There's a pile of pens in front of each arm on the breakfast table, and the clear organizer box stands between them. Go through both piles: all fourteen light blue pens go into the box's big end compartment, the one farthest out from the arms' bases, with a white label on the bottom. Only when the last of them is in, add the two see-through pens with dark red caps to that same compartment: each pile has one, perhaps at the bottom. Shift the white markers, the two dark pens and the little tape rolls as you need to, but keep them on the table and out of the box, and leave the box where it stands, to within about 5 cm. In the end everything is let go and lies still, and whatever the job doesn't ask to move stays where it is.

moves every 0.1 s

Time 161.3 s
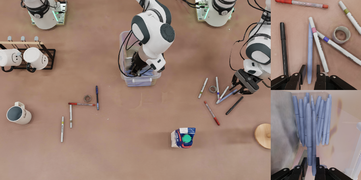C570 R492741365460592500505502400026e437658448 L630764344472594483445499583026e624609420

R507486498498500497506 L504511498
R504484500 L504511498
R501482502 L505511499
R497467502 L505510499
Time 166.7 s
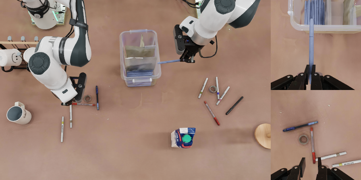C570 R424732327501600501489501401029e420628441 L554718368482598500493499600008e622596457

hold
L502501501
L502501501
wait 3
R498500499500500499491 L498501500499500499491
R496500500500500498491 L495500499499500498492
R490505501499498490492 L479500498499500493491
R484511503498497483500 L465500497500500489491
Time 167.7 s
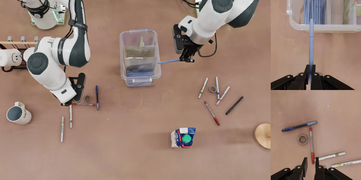C570 R423733326503600499490499401020e420628440 L553718369485599499493500600008e621596456

R478525507498496476506 L448500494501500484491
R477535513499496472505 L436503489501500480492
R486542516501497475505 L430508483502500478491
R496544517501498480500 L427512480502500476491
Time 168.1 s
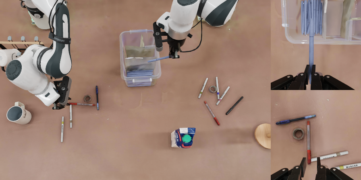C570 R413746326523597498493499400026e416628434 L539714371503600499492501600008e611598451

R508538514501498486500 L426516479503500476491
R515533511500498491500 L426518479503500476491
R516521508500499494500 L434527480503500479491
R513512506500499496500 L441535482502501482491
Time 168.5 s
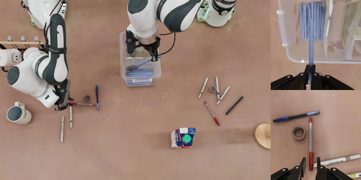C570 R414756328530595499494501400026e414629429 L521716369526597501493501600008e591607440

R509505504499499497500 L458547484502501488491
R508501503 L472555487501500492491
R507500502 L484557490501500496492
R507500503 L491556493
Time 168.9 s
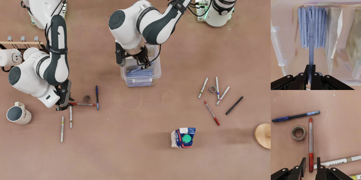C570 R414757328530595498494500400026e415630428 L515729367534594502492501600008e579617433

R508502504 L491547494
R509505504 L492539494
R509510504 L493528494
R509515503 L493521495
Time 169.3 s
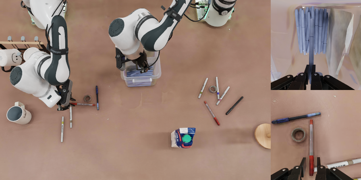C570 R416759328531595498494500400026e415630428 L514737367535594502492500600008e576620431

R509518502 L494515495
R509519501 L494514495
R508515500 L494513495501501501514
R508510498 L494513495501501501512
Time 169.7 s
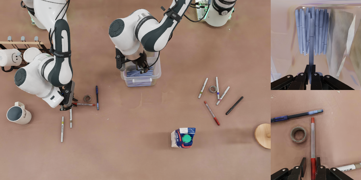C570 R417764329531595498494500400026e416633427 L514738366535594502492501600013e576620431

R507505497 L494512496501501500513
R507502496 L494510497
R508501496 L494500498
R507502497 L495490499
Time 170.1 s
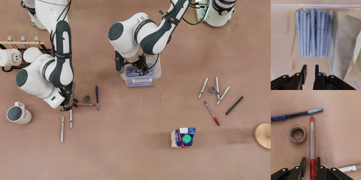C570 R417765329531595498494500400026e417634427 L513741365535594502492501600020e574622430

R507502498 L499465500
R507503498 L502444501
R507503498 L517439496
R507503498 L531441491
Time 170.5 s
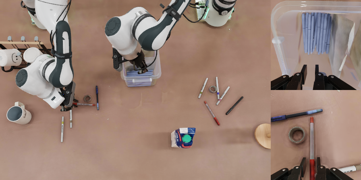C570 R417765329531595498494500400026e417634426 L512730363534594501492501600020e577620430

R507502499500500499474 L556459480501508502500
R506502499500500499474 L576476471502513503500
R505502499500500499475 L591490468503523506505
R504502500501500499491 L597496469503530509505
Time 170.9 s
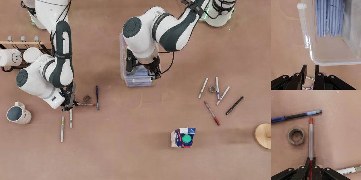C570 R418765328532595498494500400008e417634426 L529723349531595497507501600023e587613431

R504501500501500499493 L597497473504536510500
R503501501501500500493 L596495477504538511500
R502495502501500500493 L593494479505539511500
R501490502 L590494479505539511500
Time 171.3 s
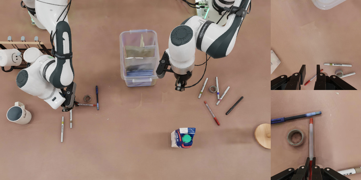C570 R418765328532595498494500400008e417634426 L558723334520598491544500590026e601606432

R498481502501500505493 L586501479507539511500
R494471503501500510493 L581508479508538511500
R495472503501500510493 L555508489507527509500
R495450504501501512493 L552516487507526508500
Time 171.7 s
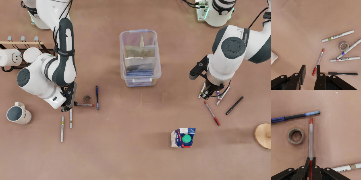C570 R417761327525597498495499400008e418633429 L583725325509599493573498568026e610604431

R492432506502501515493 L551523482508529508500
R502414514502501511493e496466546 L547525480508528508500e502513474
R516402523502500505493e487457551 L544524477507523506500e501516471
R536405540502499500493 L526516483504515504500
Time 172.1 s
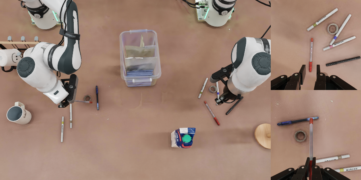C570 R420739327512599497497497400008e420628441 L600731319503600498588498547026e612607425

R549412554503499497493 L507508491503508503500
R558437566504498496493 L494501499502504504500
R560460572505498496493 L491497503502502504500
R557483573505497497493 L492496506502501504500
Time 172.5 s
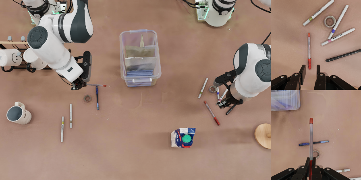C570 R442719341516599496501496400008e417619458 L602734316503600498591498542026e612609421

R553496571505498498493 L493496507502500504500
R544500562505498499493 L495496507502500503500
R538500554504499499493 L497496505
R521498536503500499493 L500496504
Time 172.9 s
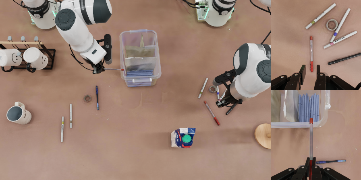C570 R461719359516599499507498400008e416618469 L600733317500600500591500542026e612609421

R506498522502502499493 L501497503
R494498511502503499493 L502497502
R488498506502504499493 L501498502e506498502
R486498505502504499493 L501500502e506498501
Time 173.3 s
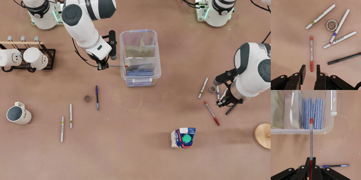C570 R463719362516599499507498400008e416618471 L600732317500600500591500542026e612609422

R488498505502503499493e486488497 L501501502
R489498506503503499493e486488497 L502501502
R490498507503503499493 L503501502
R491498507503502499493 L502501502
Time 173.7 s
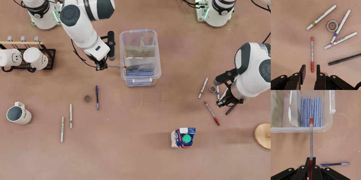C570 R462719362516599499505499400008e415618471 L600733317499600501591501542026e613609422

R493497507 L502501502
R497497505 L502500501
R500498503
hold
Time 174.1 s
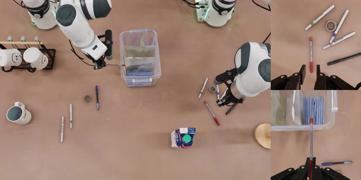C570 R460718363518598502505501400008e412615470 L600733318500600501591500541026e613609422

hold
R500501498
R500502498
R500502498
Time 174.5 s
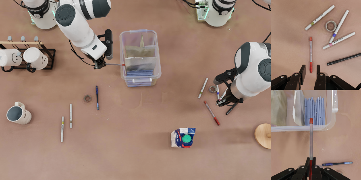C570 R461718364518598502505501400008e411614470 L600732318500600501591500542026e613609422

R500502498
R500502498
R499502498
R499501498
R499501497
R499501497
R499501497
R499501497
R499501497
R499501498
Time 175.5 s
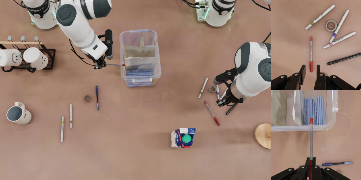C570 R461719364517598502505501400008e412615470 L600732317500600500591500542026e613609422

R500500498
hold
R501499499
R501499499
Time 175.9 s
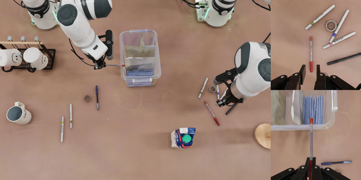C570 R460719363516599501505500400008e413615471 L600732317500600500591500542026e613609422

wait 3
R502500502
R501500502
R501500502
hold
hold
R504499501 L498504502499500499500
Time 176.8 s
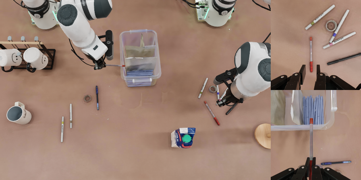C570 R460719363516599501505500400008e413615470 L600733317500600500591500542026e613609422

R507499502500500501493 L496507505497500499500
R522499502500500505493 L488520515493500497500
R535500502500500510493 L481531525489500495500
R546501500499500517493 L478542532489499495500
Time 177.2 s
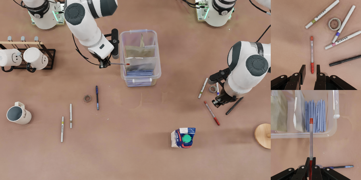C570 R468718365514599503505502400008e415618470 L597740319504600492591499542026e612609422

R551502497498500522493 L479546535490499496500
R553503494496500526493 L489547526493499497500
R554503491495499527493 L499547514496499498500
R554503489495499527493 L506541503
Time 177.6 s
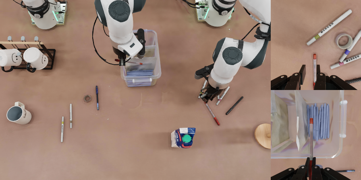C570 R485719368493600504504504400008e426630465 L591754328506599485591501542026e607610422

R553502487495499526493 L508534496
R538498485495499519493 L507522493
R532503484495498516493 L505511493
R529506485495498514493 L504503492
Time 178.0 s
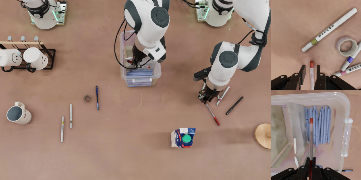C570 R496725368473596504503505400008e434647452 L592761329507599485591500542026e605613417

R523514487495498510493 L504499491
R517522487495498506493 L504498491
R510526488494498503493 L504501491
R507526491495498501493 L504504493
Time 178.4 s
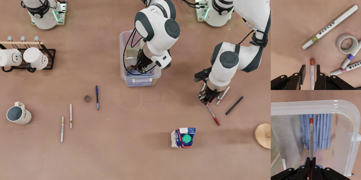C570 R499737366464593503503505400008e436659443 L592760328507598484591501542026e605614417

R509517493495498499493 L503511494
R512508493496499497493 L503517495
R513496494496499496493 L502517495
R513491494496499495493 L502516495
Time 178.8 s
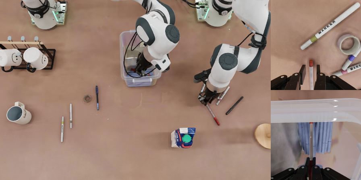C570 R498743366462592502504504400008e437663443 L593763328507599485591500542026e605615416

R513491494496499495493 L502512495
R513490494496499495493 L502508495
R513490494496499495514 L501506495
R513490494496499495514 L501505495
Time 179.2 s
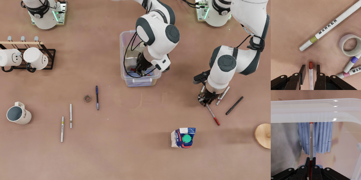C570 R498743366462592502504504400012e437663443 L593766327508598485591499542026e604617414

R513490494496499495514 L501505496
R500500500500500500505 L500500500
R500500500
R500499500
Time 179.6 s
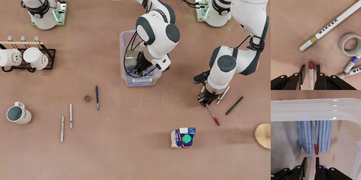C570 R498742366462592502504504400021e437663443 L593766327508598484591500542026e604617414

R501498500
R501497500
R501496500
R502495499
R502494499
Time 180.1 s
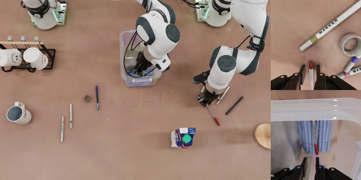C570 R498742366461592502504504400021e437663443 L593766327508598484591500543026e604617414

R503494499
R503494499
R504494498
R504494498
R504494498
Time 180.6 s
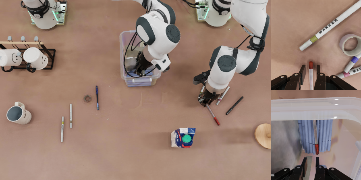C570 R498742366461592503504504400021e437663442 L593766327508598484590500543026e604617414

R504494498
R504494498
R504494498
R504494498
R504494498
R505493497 L499500500
R507493497498500498500 L500501500
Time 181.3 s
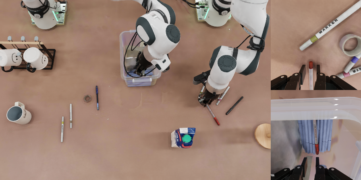C570 R498742366461592503504505400021e437663442 L593766327508598484590500543026e604617414

R512491495497500496500 L500502499
R516489493497499495500 L500504498500501500500
R518483492496499494500 L500504498
R519477492496499494500 L500504498
R515453492495499494500 L500504498
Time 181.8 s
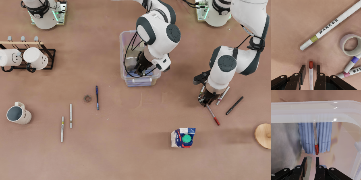C570 R499741366461592502504504400021e437662442 L593766327508598484590500543026e604617414

R511430492495500494500 L500504498
R489412493496500494500 L500504498500502500474
R468402496497500494500 L500504498500502500474
R446419499499500492500 L500503498500502500476
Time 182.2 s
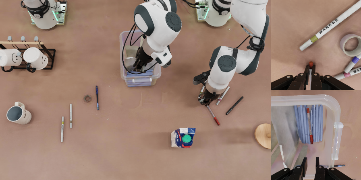C570 R496723362463593497504498400021e435655445 L593766327508598484590500543008e604617414

R447445506501499492500 L500502498500501500491
R432469509502499490500 L500502498501501500493
R418486508502498487540 L500501498501500500493
R404493507501498484540 L500501499501500500493
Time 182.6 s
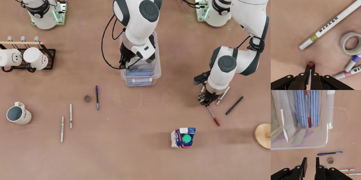C570 R478713359470595496503497400028e432639460 L593766326507598484591500542007e604617413

R396496510502498481540 L500495500
R395499514504498480540 L499490501
R400503518505498478540 L498480504506500502493
R407506518506498478527 L497471508510500504493
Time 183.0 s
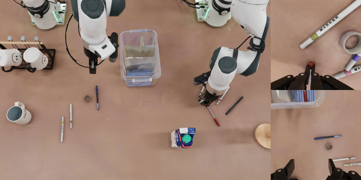C570 R447710357484599495503495400080e422625473 L593765326507599486591500542007e605617414

R430509517505497480515 L495446511514500506493
R451510516505497483500 L495423514516500508493
R477511514503497488500 L488405518511494506493
R494509512502497492500 L480397523506488504493
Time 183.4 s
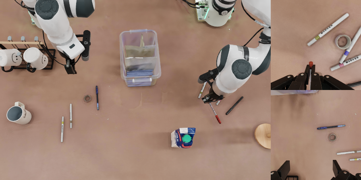C570 R429710359496600498502498400088e412615476 L591748327500600500590500544007e610611420

R503508510501497494500 L461399538502476502493
R505506508501497496500 L444405552501465500493
R503506506501497496500 L433425562501457499493
R502505505501498496500 L432443567500454498493
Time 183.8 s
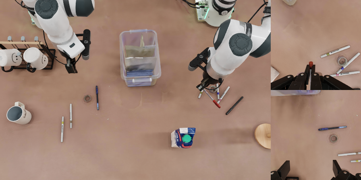C570 R430711360497600498503498400088e411614476 L572721337497600501571501571007e612602436

R501505505501498496500 L437468567500453497493
R501503504501498496500 L443485564500452496493
R501501503501499497500 L447495561500452495493
R502500501 L449497558499452495493
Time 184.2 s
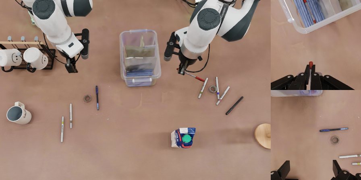C570 R430712362500600499504499400088e409613476 L548717356496600503529499596007e611599445

L459496548499459495493
L469494538498466495493
L488494522497478495493
L503494511497486495493
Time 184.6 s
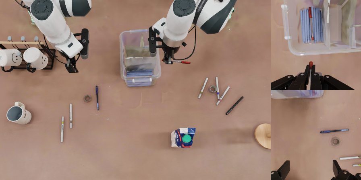C570 R431712362502600500504500400088e407612476 L534717367497600503499497600007e608599447

L511494503497492496493
L514494500497495496493
L514494500497496496493
L514494500497496496493
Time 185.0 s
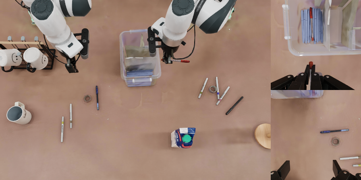C570 R431712362502600500505500400088e407612476 L534717367497600503496497600007e608599447

L514494500497497496493
L513494501498497496493
R498500499 L511494503498498497493
R498500500 L507496503
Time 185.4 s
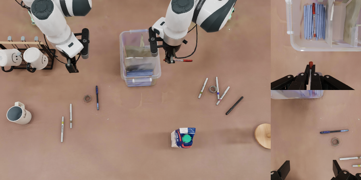C570 R431712362502600499505499400088e408612476 L537716367500600501493499600007e609599448

R497500500 L504498503
R497500499 L501500503
R497500499 L499501501
R497500499 L498502500
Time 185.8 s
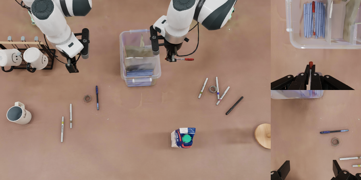C570 R431712362502600499505499400088e408612476 L538715368501600500493500600007e610598449

R497500499 L497502499
R497500500 L497501499
R498500500 L498501498
L498501498
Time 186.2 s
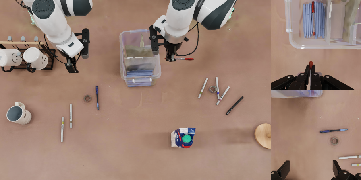C570 R431712361501600498505498400088e408613476 L538715368501600500493500600007e610598449

L498501498
L498501498
L498501498
L498501498
L498501498
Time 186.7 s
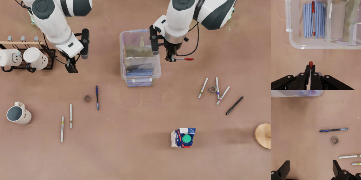C570 R430712361500600499505499400088e409613476 L538715368501600500493500600007e610598449

L498501498
L498501498
L498501498
L498501498
L498500498
L498500498
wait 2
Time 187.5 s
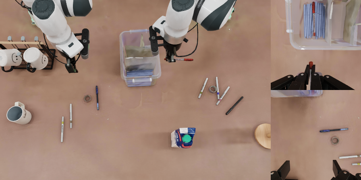C570 R430712361500600499505499400088e409613476 L537715367501600500493500600007e610598449

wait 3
L496500500
L491500500
L468500498
L448500497
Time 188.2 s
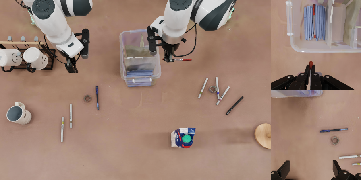C570 R430712361500600499504499400088e409613476 L533715367500600499493501600007e608599447

L426501495501501501493
L413503495
L409504494502501505493
L410504492502500508493
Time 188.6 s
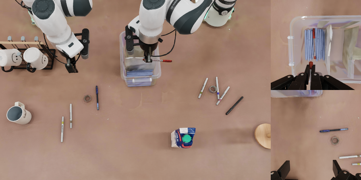C570 R430712361500600499504499400088e409613476 L508715366496600498495502600007e598604439

L427503492502500514493
L443501493501500518493
L466500497502499522493
L485498501502500524493
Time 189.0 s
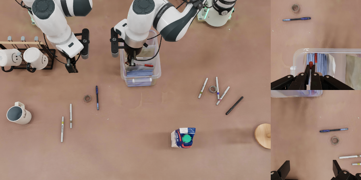C570 R430712361500600499504499400088e409613476 L490717363479598497493502600007e592609434

L500504504502501524493
L512511507501501523493
L519523510500501520493
L523531512499501517493
